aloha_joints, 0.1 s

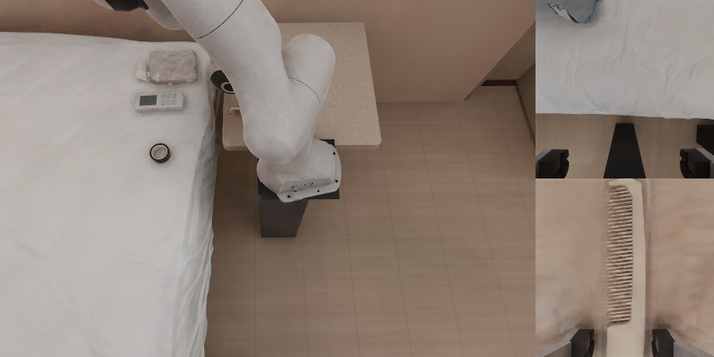R joints -24 39 -26 -158 130 159 -125, 46 -534 11, 0 0 -100, -11 -99 0, 41. L joints 0 -39 1 -160 0 119 44, 320 331 361, -2 0 -100, 3 -100 0, 78. Camera 47 38 936, -1 -36 -93, -100 1 0
[0.006, -0.684, 0.014, -2.784, 0.007, 2.076, 0.770, 1.00, -0.415, 0.682, -0.459, -2.760, 2.273, 2.770, -2.185, 0.52]

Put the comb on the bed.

[0.006, -0.684, 0.014, -2.784, 0.007, 2.076, 0.770, 1.00, -0.414, 0.681, -0.458, -2.760, 2.275, 2.771, -2.188, 0.46]
